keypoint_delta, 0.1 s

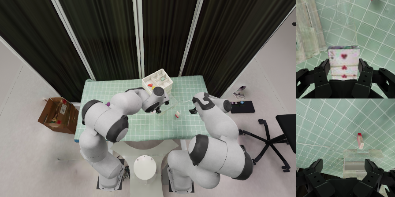R 359 1062 554, -28 87 41, -83 0 -56, 85. L 65 1127 585, -1 99 16, 38 15 -91, 55. Camera 1265, 0 86 51, 100 0 0

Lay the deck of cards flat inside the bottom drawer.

R500500500504500503496500498 L518500501476495538516505468
